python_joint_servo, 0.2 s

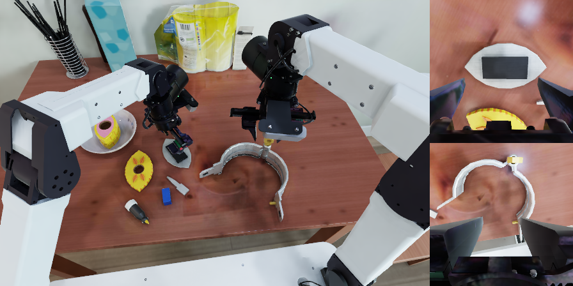R joints 20 101 94 -85 1 -147, 294 -192 181, -1 -1 -100, -21 -98 1, 48. L joints -36 134 119 -69 -1 26, 397 40 66, 8 -5 -100, -86 -50 -5, 88. Camera -35 -37 623, 59 -6 -80, -11 -99 0
right.servo_j([0.341, 1.757, 1.648, -1.478, 0.019, -2.561])
right.gripper.move(0.048)
left.servo_j([-0.625, 2.338, 2.072, -1.198, -0.009, 0.462])
left.gripper.move(0.088)

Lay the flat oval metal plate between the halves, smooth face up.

right.servo_j([0.341, 1.756, 1.649, -1.478, 0.019, -2.561])
left.servo_j([-0.629, 2.453, 2.238, -1.332, -0.007, 0.449])
